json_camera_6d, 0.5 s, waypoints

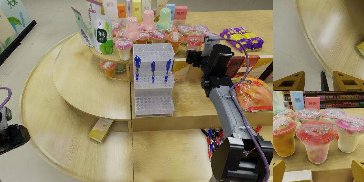R 292 -182 678, 6 -68 73, 100 3 -5, 79. L -396 159 492, -23 25 94, 87 -39 31, 30. Camera 777, -1 -66 -75
{"right": {"position": [0.292, -0.182, 0.678], "rotation": [-0.007, -0.734, -0.679, 0.998, 0.034, -0.047], "gripper": 0.079}, "left": {"position": [-0.396, 0.159, 0.492], "rotation": [-0.442, -0.887, 0.134, 0.868, -0.386, 0.313], "gripper": 0.030}}

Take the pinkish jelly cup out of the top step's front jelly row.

{"right": {"position": [0.292, -0.174, 0.703], "rotation": [-0.009, -0.773, -0.635, 0.999, 0.025, -0.044], "gripper": 0.080}, "left": {"position": [-0.396, 0.159, 0.492], "rotation": [-0.442, -0.887, 0.134, 0.868, -0.385, 0.313], "gripper": 0.030}}
